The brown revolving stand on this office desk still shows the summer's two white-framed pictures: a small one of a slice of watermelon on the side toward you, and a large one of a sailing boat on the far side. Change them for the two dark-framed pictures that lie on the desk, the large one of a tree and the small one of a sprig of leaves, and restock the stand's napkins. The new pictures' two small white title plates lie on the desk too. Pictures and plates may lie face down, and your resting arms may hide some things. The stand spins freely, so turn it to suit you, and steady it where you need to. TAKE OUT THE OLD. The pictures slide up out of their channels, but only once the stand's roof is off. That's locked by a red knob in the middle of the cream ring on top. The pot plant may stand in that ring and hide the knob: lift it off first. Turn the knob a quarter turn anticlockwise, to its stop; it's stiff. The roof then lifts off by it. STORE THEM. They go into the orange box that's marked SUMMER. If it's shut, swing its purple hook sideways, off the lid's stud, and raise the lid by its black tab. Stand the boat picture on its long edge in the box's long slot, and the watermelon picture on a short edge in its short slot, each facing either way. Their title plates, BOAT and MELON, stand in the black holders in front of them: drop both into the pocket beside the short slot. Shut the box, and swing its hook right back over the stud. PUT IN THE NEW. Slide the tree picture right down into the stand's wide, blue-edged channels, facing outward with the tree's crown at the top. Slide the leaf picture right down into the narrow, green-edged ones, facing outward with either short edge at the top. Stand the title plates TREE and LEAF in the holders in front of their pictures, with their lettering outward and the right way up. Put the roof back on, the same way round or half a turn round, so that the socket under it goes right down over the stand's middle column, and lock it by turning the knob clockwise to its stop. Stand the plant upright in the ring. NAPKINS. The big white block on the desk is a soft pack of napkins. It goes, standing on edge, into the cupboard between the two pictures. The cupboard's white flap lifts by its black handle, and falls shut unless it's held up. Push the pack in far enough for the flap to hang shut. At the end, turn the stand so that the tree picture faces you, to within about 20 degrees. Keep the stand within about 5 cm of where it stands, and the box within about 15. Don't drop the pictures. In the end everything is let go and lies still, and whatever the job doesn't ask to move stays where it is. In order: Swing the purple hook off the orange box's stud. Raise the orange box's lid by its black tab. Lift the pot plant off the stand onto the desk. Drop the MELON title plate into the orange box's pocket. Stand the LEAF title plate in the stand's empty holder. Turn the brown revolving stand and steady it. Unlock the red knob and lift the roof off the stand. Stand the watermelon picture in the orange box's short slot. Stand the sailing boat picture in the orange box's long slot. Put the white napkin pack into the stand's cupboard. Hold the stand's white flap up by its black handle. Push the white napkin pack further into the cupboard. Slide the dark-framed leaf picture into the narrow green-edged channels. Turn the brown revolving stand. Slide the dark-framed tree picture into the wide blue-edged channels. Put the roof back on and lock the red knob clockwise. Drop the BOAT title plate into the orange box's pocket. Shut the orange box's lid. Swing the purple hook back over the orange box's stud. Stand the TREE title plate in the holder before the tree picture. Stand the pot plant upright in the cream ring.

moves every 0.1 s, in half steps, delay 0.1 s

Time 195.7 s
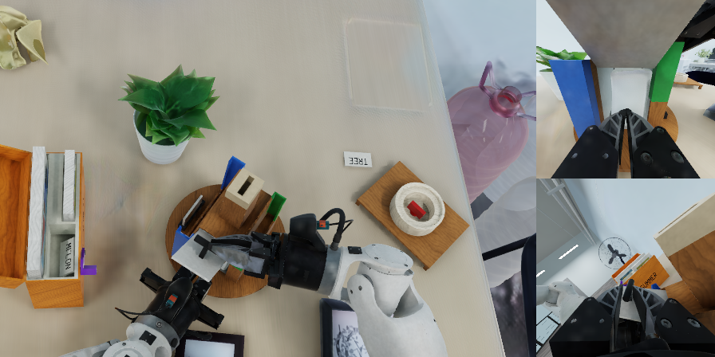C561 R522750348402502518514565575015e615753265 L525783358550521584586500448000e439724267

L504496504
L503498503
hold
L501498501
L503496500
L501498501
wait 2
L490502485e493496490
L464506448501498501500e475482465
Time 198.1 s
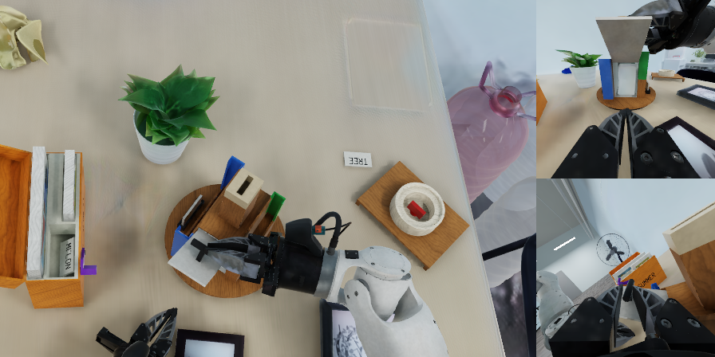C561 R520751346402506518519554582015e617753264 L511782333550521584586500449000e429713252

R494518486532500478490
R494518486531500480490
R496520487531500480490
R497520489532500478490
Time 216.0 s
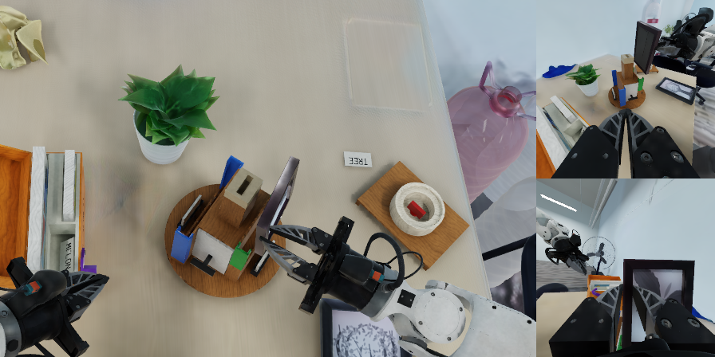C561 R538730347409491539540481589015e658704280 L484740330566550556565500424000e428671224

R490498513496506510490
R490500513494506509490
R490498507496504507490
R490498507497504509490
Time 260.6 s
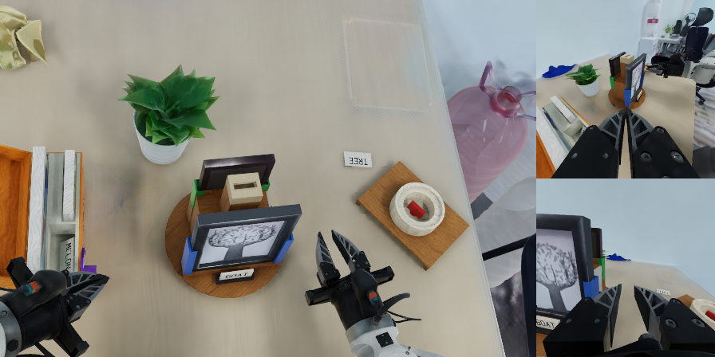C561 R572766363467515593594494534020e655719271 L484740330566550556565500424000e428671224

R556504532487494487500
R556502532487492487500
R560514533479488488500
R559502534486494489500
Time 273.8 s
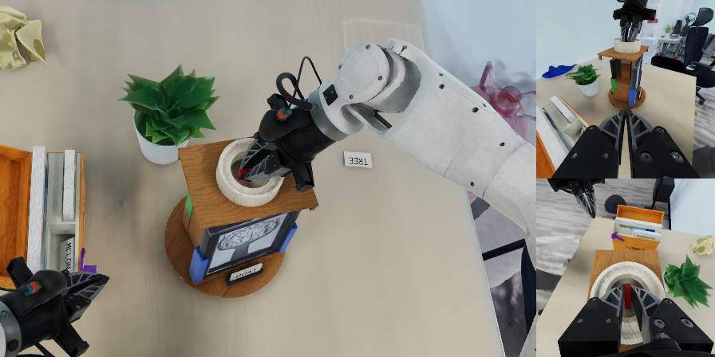C561 R532731370446582483469499595008e614662319 L484740330566550556565500424000e428671224

R500512497500484497493
R499516499
R501514499
R501516499
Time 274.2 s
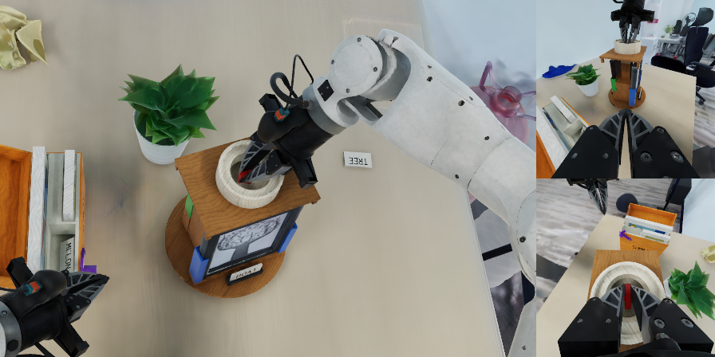C561 R532732369449583478459499591008e610664320 L484740330566550556565500424000e428671224

R501516499
R501514499
R501514499
R501516499
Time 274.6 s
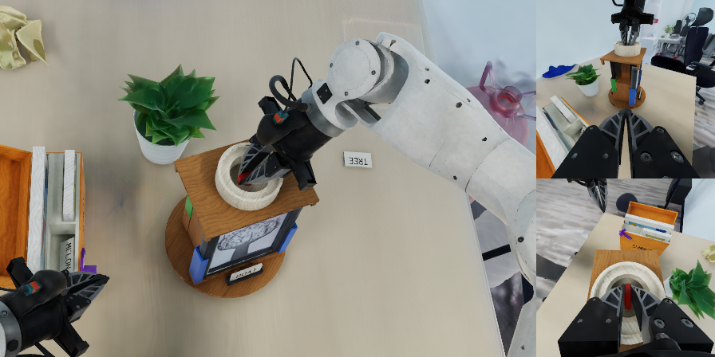C561 R532734369449583478459499591008e610665320 L484740330566550556565500424000e428671224

R503518497
R503516497
R504514499
R503506500
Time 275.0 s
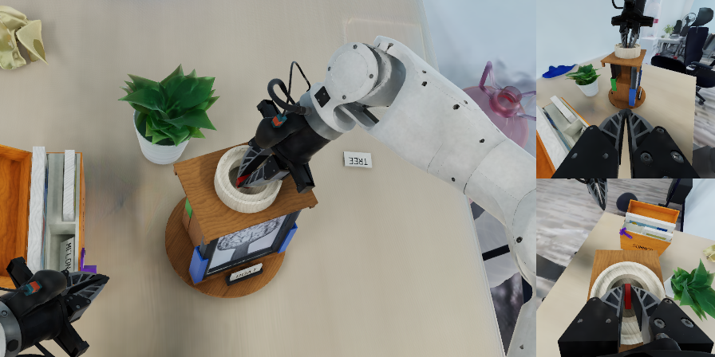C561 R531735369449583478459499591008e610665321 L484740330566550556565500424000e428671224

R503506500
R503504500
hold
hold
R501502501500510500493
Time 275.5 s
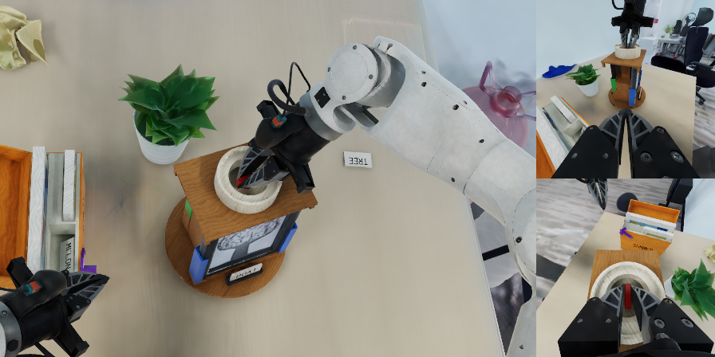C561 R532736369449583478459499591008e610665321 L484740330566550556565500424000e428671224

R501502501500522500493
R503502500500528500493
R503502500500530500493
R503502500500526500493
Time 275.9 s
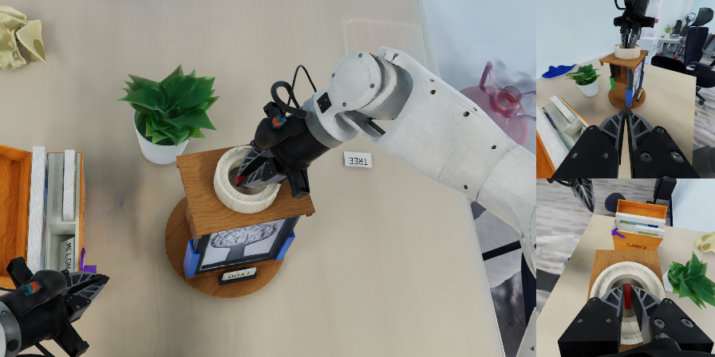C561 R531736369446583486475499597008e614664319 L484740330566550556565500424000e428671224

R504502499500520500493
R503502497499510499493
hold
hold
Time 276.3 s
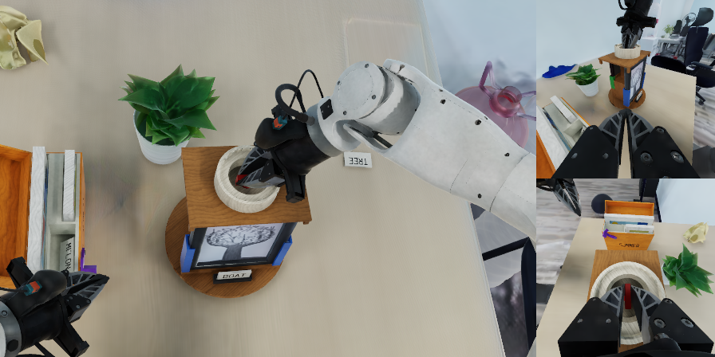C561 R531736370444583493486499599008e618663317 L484740330566550556565500424000e428672224

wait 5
L506508506e496508510
L520534519494496500500e488526530
L540568533487492502500e478552557
L561590537485492505500e477572578
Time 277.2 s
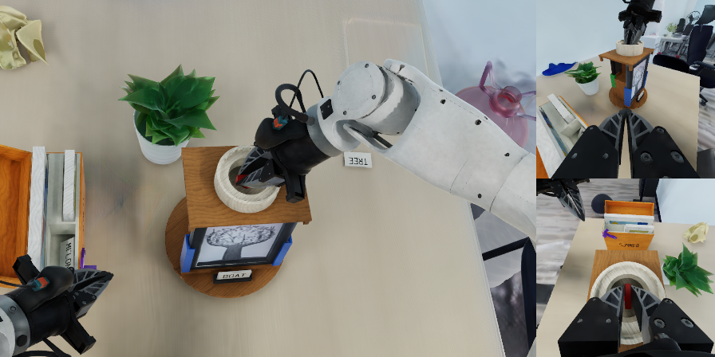C561 R531736370444583493486499599008e618663317 L487745333564552557567499426000e426675229

L577600535486494509500e485586588
L585598530487494510500e494592589
L587582520490496510500e506586581
L572564509493498510500e512572562
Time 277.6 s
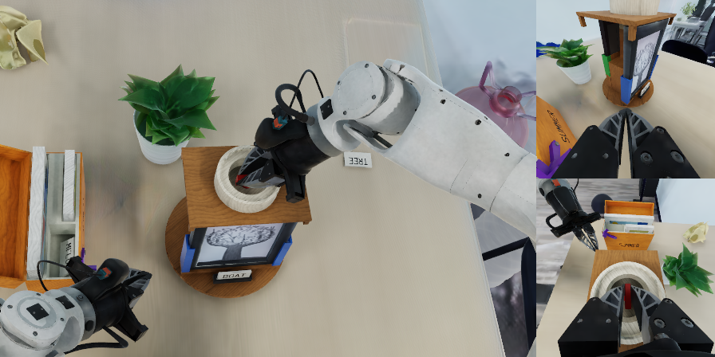C561 R531736370444583493486499599008e618663317 L501764340556562555572497430000e424691245

L547538503496500504500e511546538
L521514501e505520515
L503506500
hold
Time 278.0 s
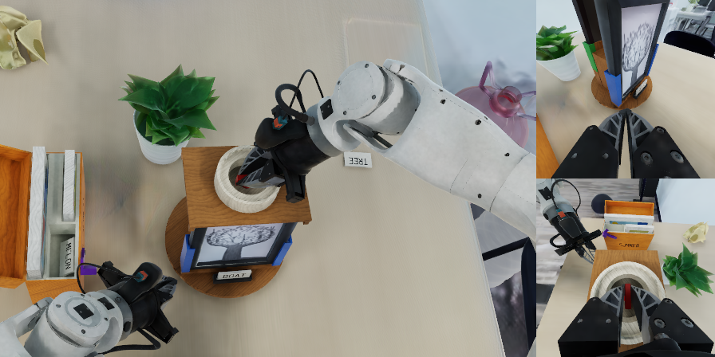C561 R531736370444583493486499599008e618663317 L509771341554565554572497431000e425700252

hold
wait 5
L503510506499500501500e503510508
L515536522497498506500e512534531
L530564538496498507500e525560555
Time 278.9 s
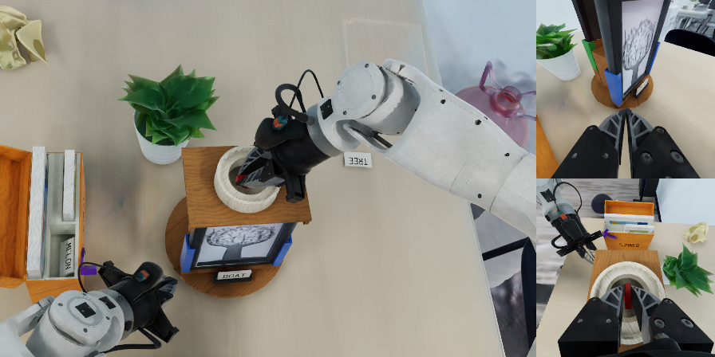C561 R531736370444583493486499599008e618663317 L509773342553566554572498431000e426702254

L546580539494498506500e536570563
L546574533494498506500e539564557
L536552518496500504500e530542538
L516522507e513518515
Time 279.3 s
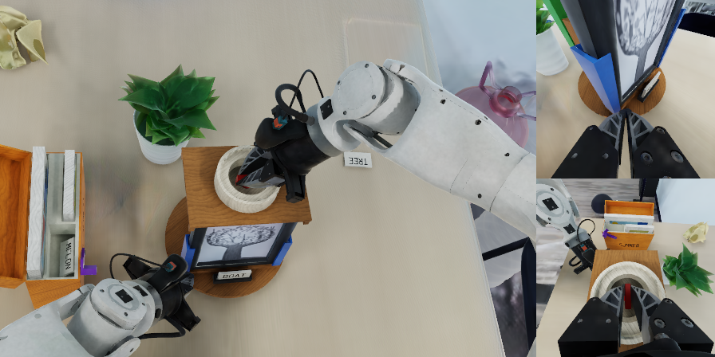C561 R531736370444583493486499599008e618663317 L516786349549570552573500432000e432713264

L503508500
hold
hold
hold
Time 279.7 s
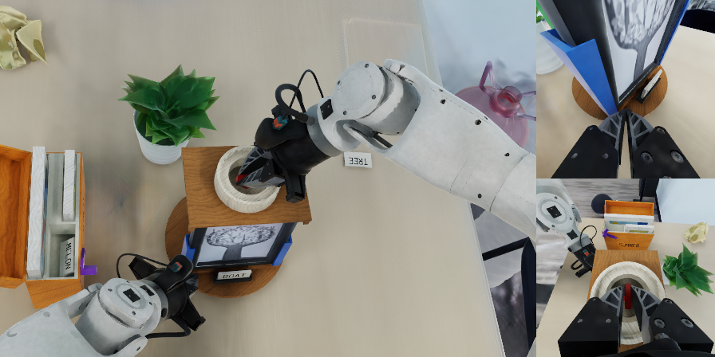C561 R531736370444583493486499599008e618663317 L518789350548570552573500432000e434716266

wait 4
L500502500
L500506500
L500510500
L501510499
L501506499
L501506499
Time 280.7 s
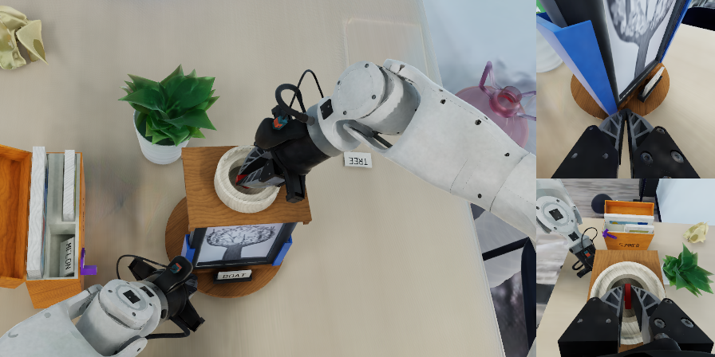C561 R531736370444583493486499599008e618663317 L518790350548571552573500432000e434716266

L500508500
L501508499
L500508497
L499508496
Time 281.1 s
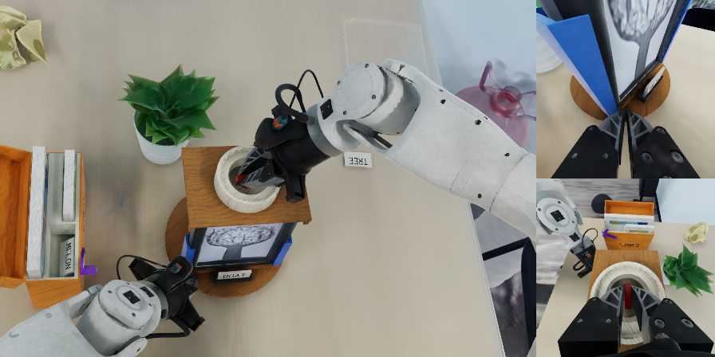C561 R531736370444583493486500599008e618663317 L519791350549570553573500432000e434717266

L499508496
L499508496
L499508496
L497508494
L497508494
L497508494
L497508494
L497508494
R501502499500516500493 L497508494
R501502501500532500493 L497508494
R503502500500536500493 L497508494
R503502500500538500493 L497508494
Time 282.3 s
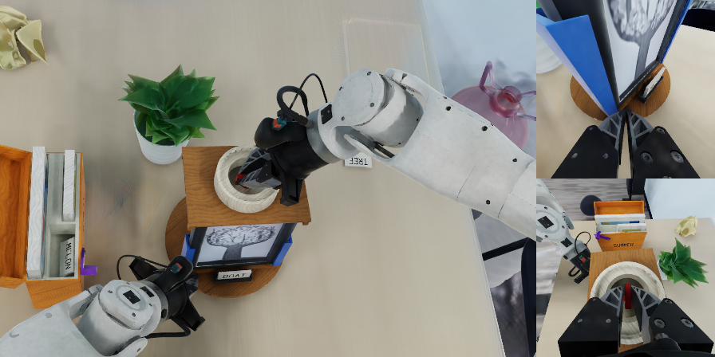C561 R531736370444583501501500600008e621663316 L519791350549570553573500432000e434717267

R503502500500538500493 L498508493
R504502499500536500493 L498508493
R504502499500536500493 L497508494
R503502497500538500493 L497508494
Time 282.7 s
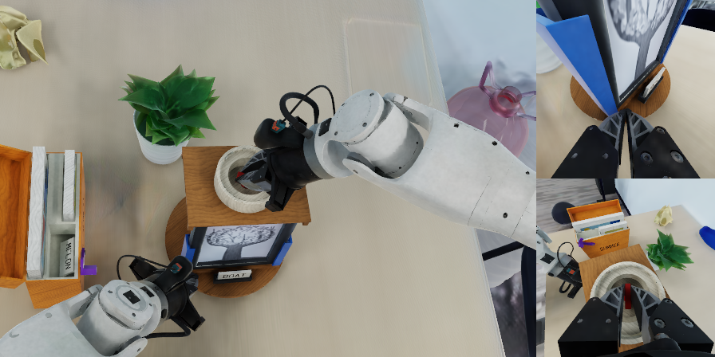C561 R531736370446583516529500596008e626664314 L519791350549570553573500432000e434717267

R504502499500538500493 L498508493
R504502499499536499493e500490497 L498508493
R504502499499536499493e493482499 L497508494
R503502500500536497493 L497508494
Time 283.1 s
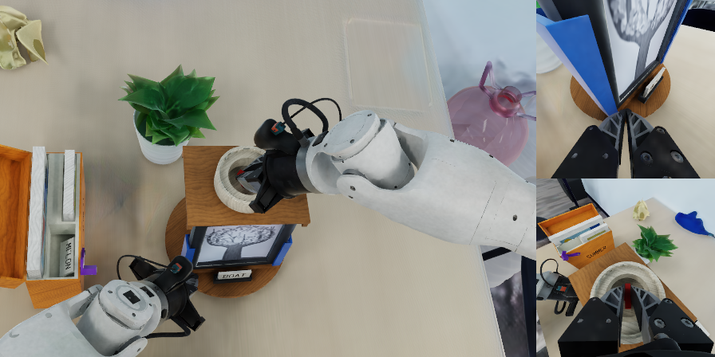C561 R532736371453583530555501584008e627664313 L519791351549570553573500432000e434717267

R503502497500536497493 L498508493
R503502497501534499493 L498508493
R503502497501536499493 L498508493
R501502499500536497493 L498508493
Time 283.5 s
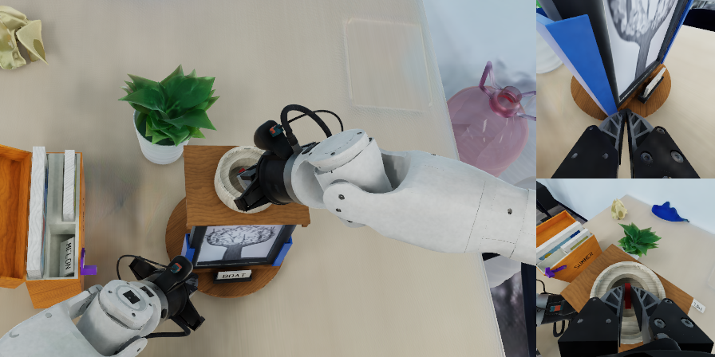C561 R532736371463583542576500565008e625662314 L519791351549570553573500432000e434717267

R500502497500536497493 L498508493
R500502497500536497493 L498508493
R501502496500536497493 L498508493
R501502496500536497493 L498508493
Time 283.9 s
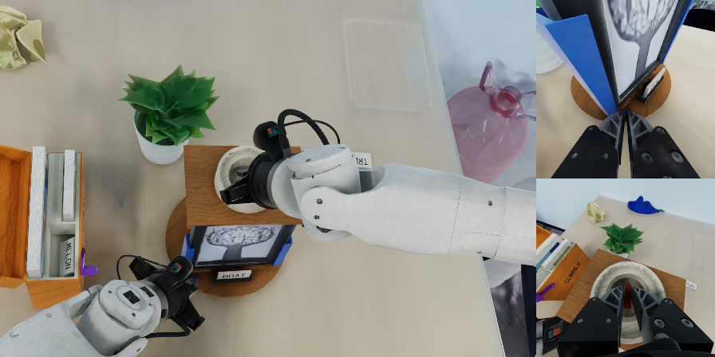C561 R533736371476583551591500542008e619660316 L519791351549570553573500432000e434717267

R500502497499536499493 L498506493
R499502496499536499493 L498506493
R499502496499536499493 L498508493
R499502496500536497493 L498508493
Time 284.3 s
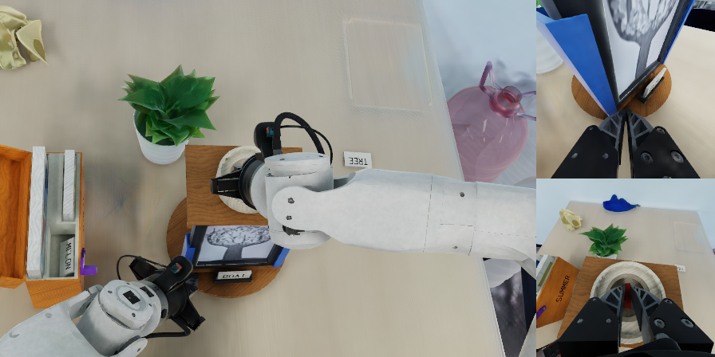C561 R533736371491583555599500515008e611659318 L519791351549570553573500432000e434717266

R497502497500520497493 L498506493
R496502496e493510504 L498506493
R497502497e503510503 L500506494
R497504497 L500506494
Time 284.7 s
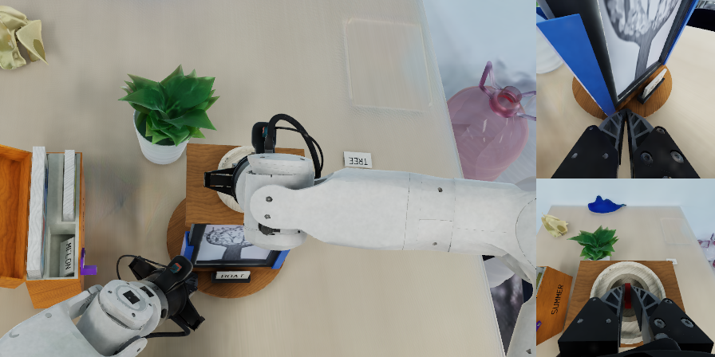C561 R533735371500583556600498503008e607659319 L518791351549570553573500432000e434717266

R497502497 L498506493
R497502497 L498506493
R497502497 L500506494
R497502497 L500506494
R497502497499500501514 L500506494
R497502497499500501513 L498506493
R497502497499500501510 L498506493
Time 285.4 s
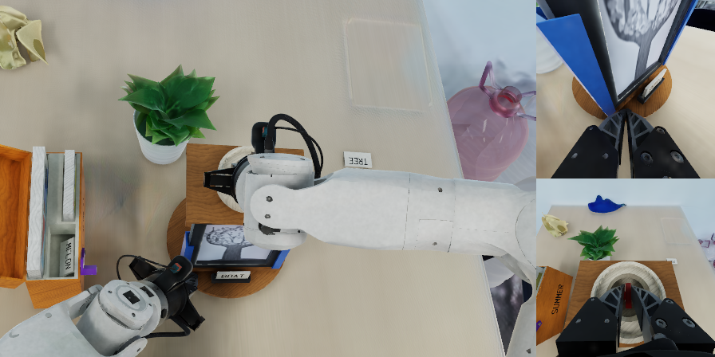C561 R533736371499583556600499503014e607660319 L519791351549570553573500432000e434717266

L500506494
L500506494
L498506493
L498506493
L499506496
L499506496
L497506494
L497506494
L499506496
L499506496
L497506494
R501472482 L497506494
R502442460 L499506496
R498450476 L499506496
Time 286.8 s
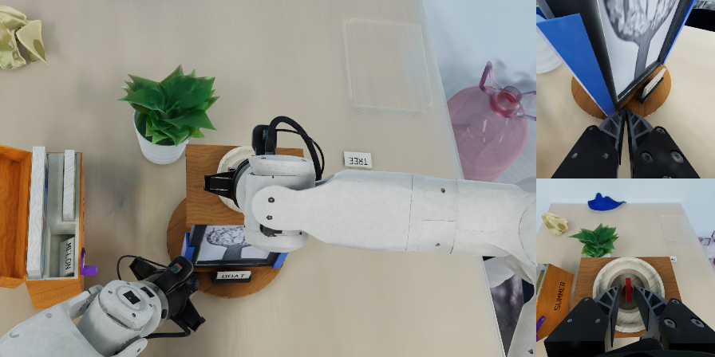C561 R533733368499584554600499503019e607659319 L519791350549570553573500432000e434717266

R500478497 L497506494
R501496501 L497506494
R503498500 L499506496
L499506496
L497506494
L497506494
L499506496
L499506496
L493470490499500501540
L488434483499498501540
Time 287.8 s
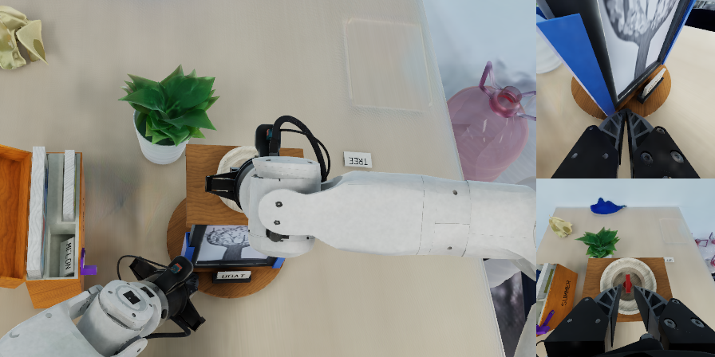C561 R533729366499583555600499503019e608657318 L519791349549570552573500432005e434716266

L505422480500484492540
L528436468498472484539
L536466468498472487525
L531480483500476492511
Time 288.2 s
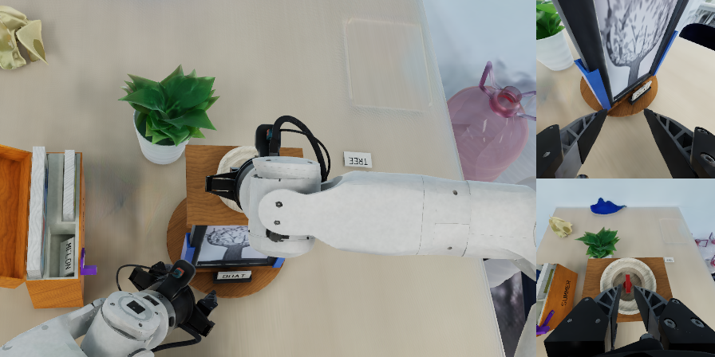C561 R533729366499583555600499503019e608657318 L520780344544570557582494443063e432714262

L530486490498478493500
L530490498500474497500
L530494507501472499500
L528496505501478499500
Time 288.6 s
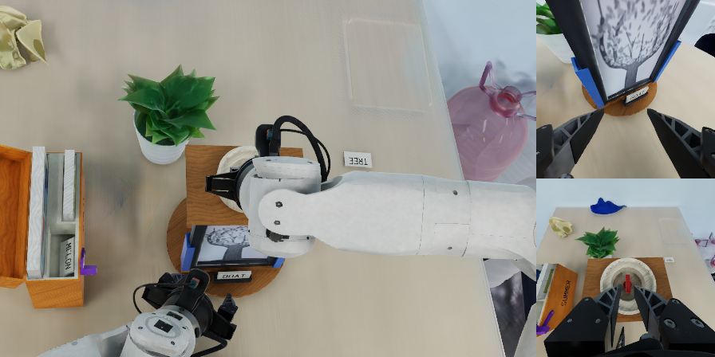C561 R533729366499583555600499503019e608657318 L524779342534570564591493460069e436721264

L521496507501480501500
L519498510500478503500
L520498508500480500500
L517498508500484500500
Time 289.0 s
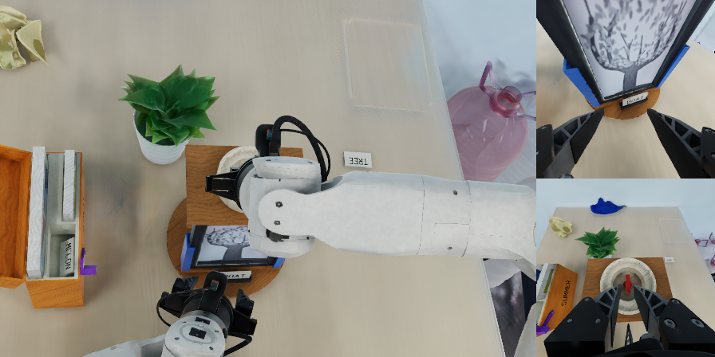C561 R533729366499583555600499503019e608657318 L528779343522570568597495474069e443729268

L514500508501484501500
L513498510501484501500
L513500507500486500500
L510498507500488500500
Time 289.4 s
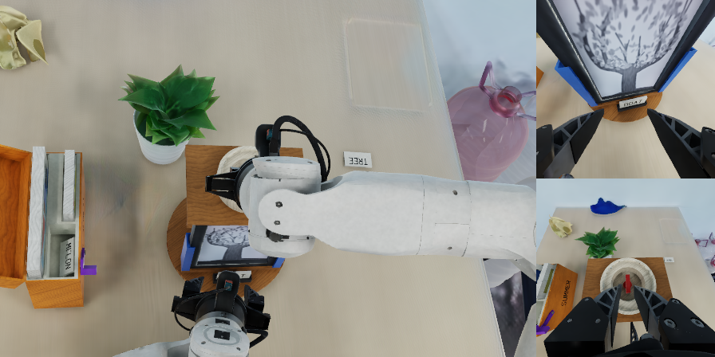C561 R533729366499583555600499503019e608657318 L531779344513570570599496485069e450735271

L507498507500488500500
L509498508500488500500
L507498507500492500500
L507498507501492501500
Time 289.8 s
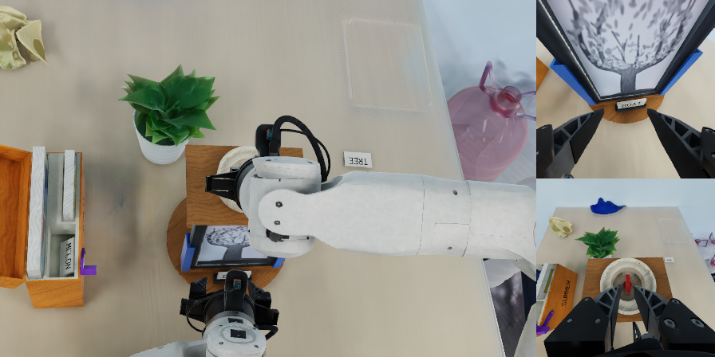C561 R533729366499583555600499503019e608657318 L532780345507571570600498492069e455738272

L504498507501488501500
L509498506500488500500
L507498507500488500500e532522495
L509498508501488501500e535524492
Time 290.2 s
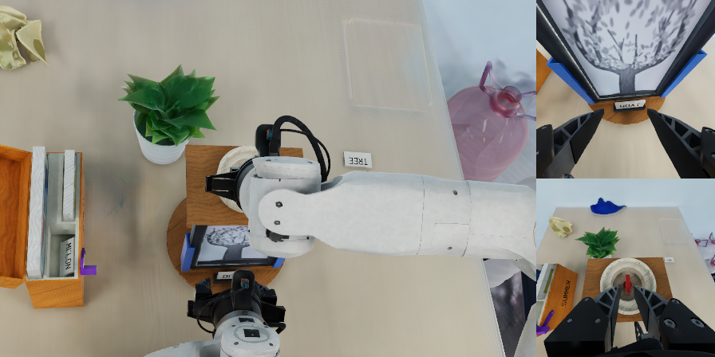C561 R533729366499583555600499503019e608657318 L533780345501571570600499499069e461741274

L509500506500488500500
L507500507500488500500
L504496507501492501500
L501496504
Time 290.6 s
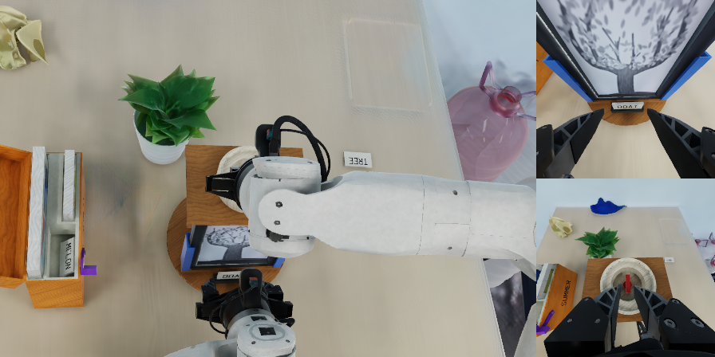C561 R533729366499583555600499503019e608657318 L535781346495571570600501507069e467745273

L499496504e506506491
L499496504e504506490
L500498503
L499496504
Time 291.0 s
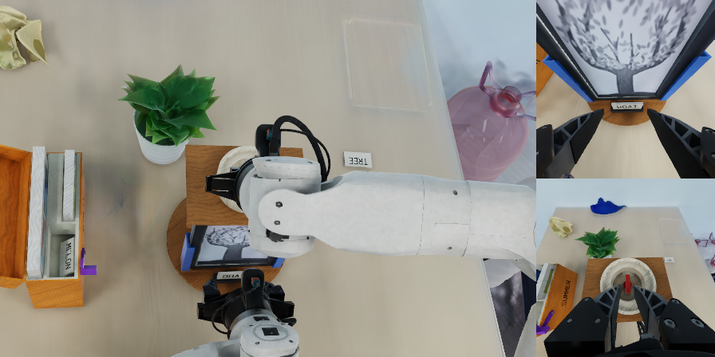C561 R533729366499583555600499503019e608657318 L535781346494571570600501507069e468746272

L499496504
hold
hold
hold
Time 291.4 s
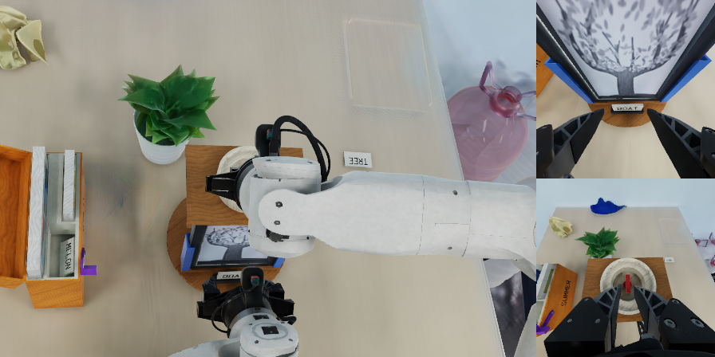C561 R533729366499583555600499503019e608657318 L535780347494571570600501508069e468746273

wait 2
L501504504
L500508508
L499508510501498499500
L497506511e510510487
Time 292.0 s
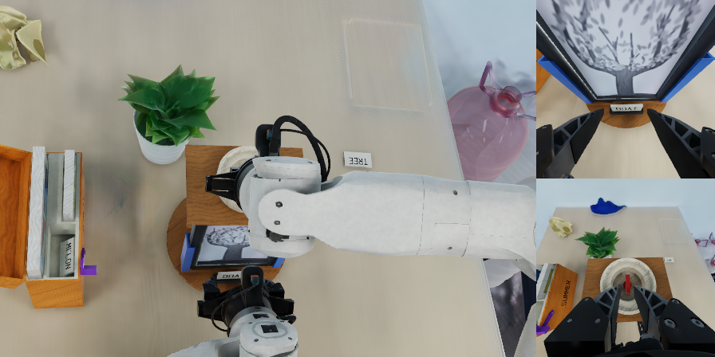C561 R533729366499583555600499503019e608657318 L535781347494571570600500508069e468746272

L497508509e512512484
L499510504
L499506504
L500504506
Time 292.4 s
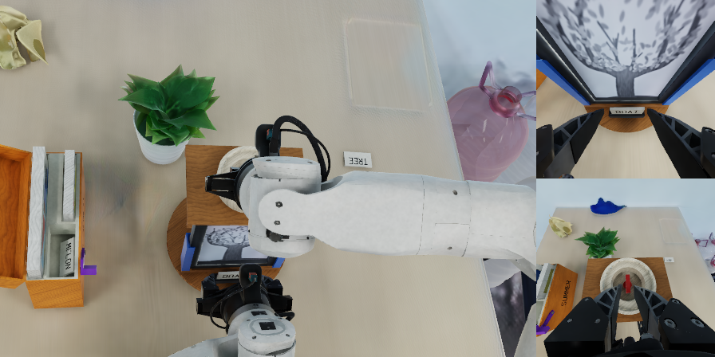C561 R533729366499583555600499503019e608657318 L535783349494571571600500508069e470747270

L499506507
L499506510e514512486
L499504510e517514483
L500508503
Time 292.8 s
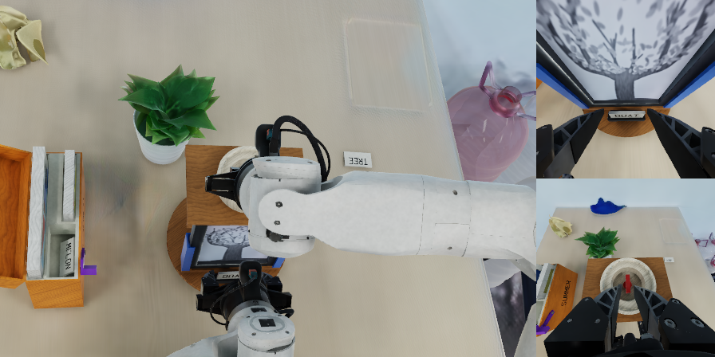C561 R533729366499583555600499503019e608657318 L535783351494570571600500508069e471748270

L499508504
L499508507
L499506507e514508488
L499502507e517510486
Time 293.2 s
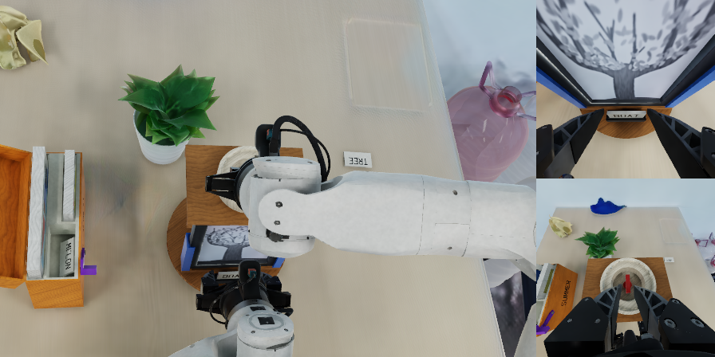C561 R533729366499583555600499503019e608657318 L535785352494570571600500508069e472749268

L500504500
hold
hold
hold
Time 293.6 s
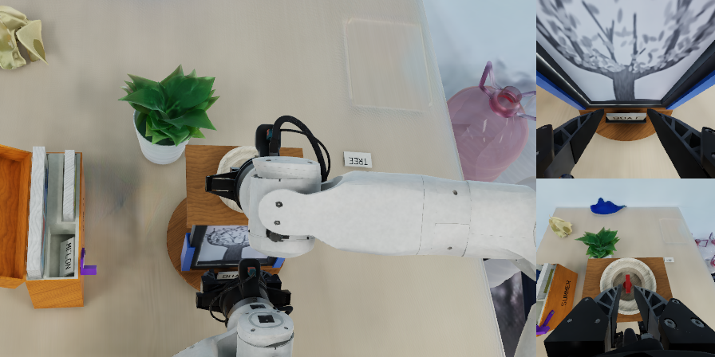C561 R533729366499583555600499503019e608657318 L535785352494571571600500508069e473750267

L499502501500498500460
L499500501500498500460
L499500499500498500460
L500500500500500500460
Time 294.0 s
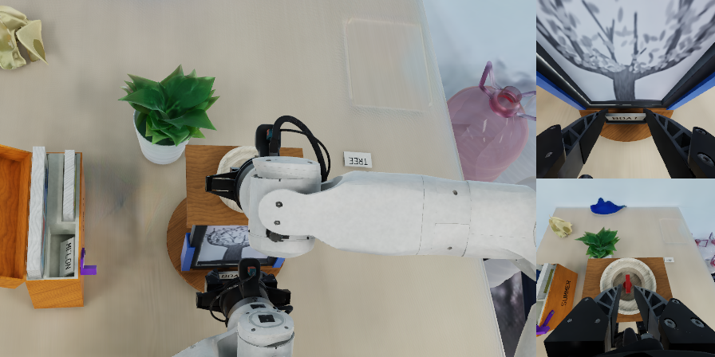C561 R533729366499583555600499503019e608657318 L535785352494571571600500509056e474750267

L500500500500500500460
hold
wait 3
L500472494
L501442490
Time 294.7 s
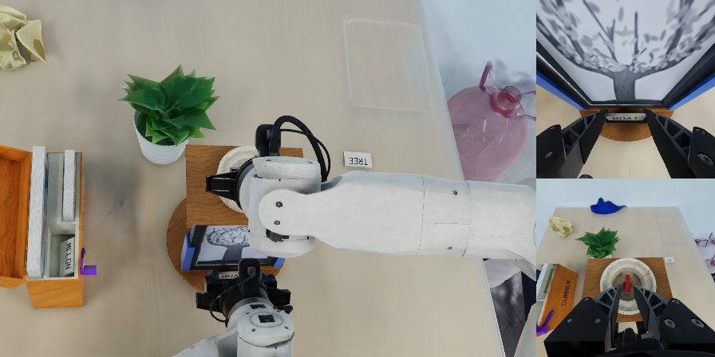C561 R533729366499583555600499503019e608657318 L534785352494571570600500509056e473750266

L484420482499510499490
L467412477496518499490e470496476
L436420483494526500490e435482476
L428434486493532499490
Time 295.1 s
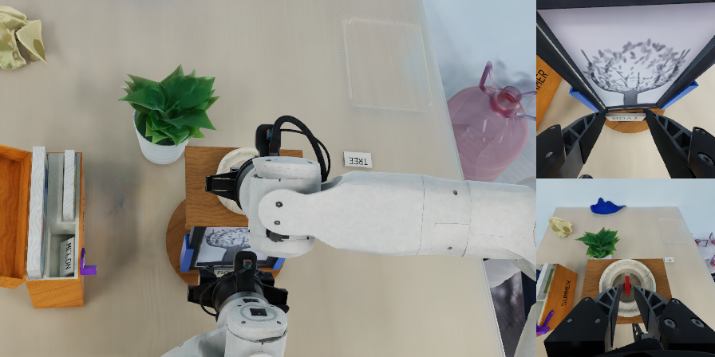C561 R533729366499583555600499503019e608657318 L530770348501573568600500498056e468748265

L411434494494532503490
L415432496494534500490e366400498
L415438499496534501490e366376492
L410442502496532507490
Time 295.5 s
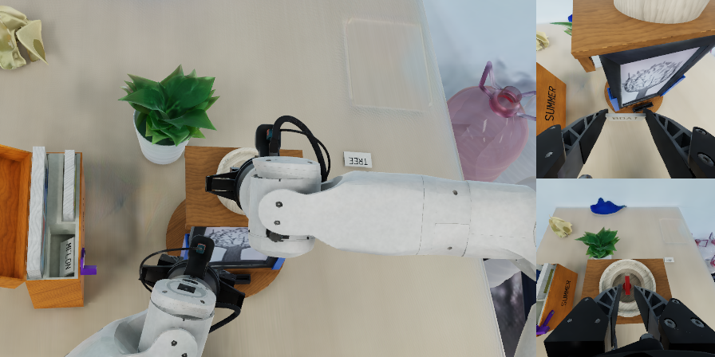C561 R533729366499583555600499503019e608657318 L516759344520578560596497472056e447735262

L435462501497524506490
L452476506499516504490e454428484
L466490501496514504490e462432491
L462488505499514507490
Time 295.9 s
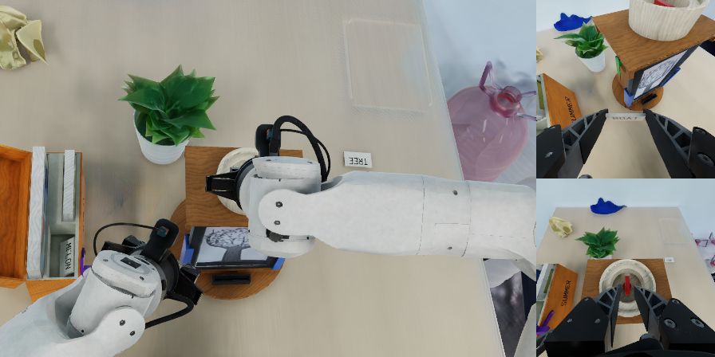C561 R533729366499583555600499503019e608657318 L505752344528580553589498455056e432717258

L472490503499512504490
L469492503499512504490
L468494502497516506490
L463494503496516507490
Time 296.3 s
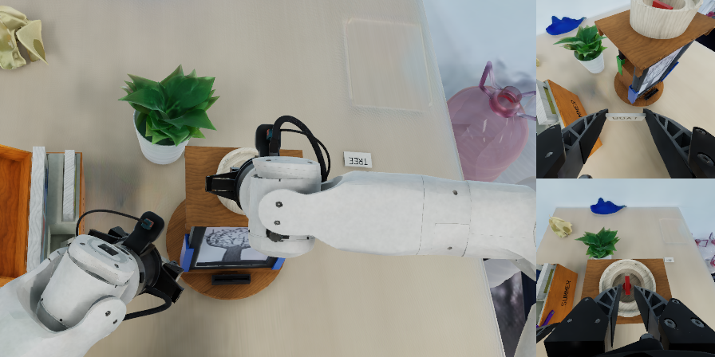C561 R533729366499583555600499503019e608657318 L500750344532581549584499446056e428706256

L465492505497516506490
L463494506497516506490
L463498506497518506490
L463496506497518506490
